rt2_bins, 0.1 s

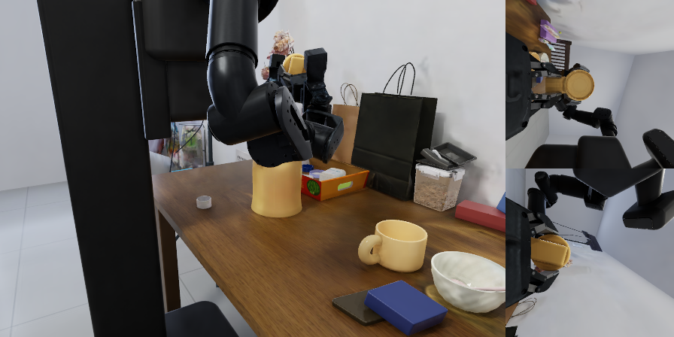R 272 -63 417, 25 83 49, 92 -37 14, 74. L 272 -41 361, -27 -94 20, -95 30 11, 33. Camera -338 -868 429, 48 82 -29, 86 -51 0

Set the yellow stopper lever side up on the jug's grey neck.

0 127 128 127 128 128 128 177 128 129 127 127 129 128 116
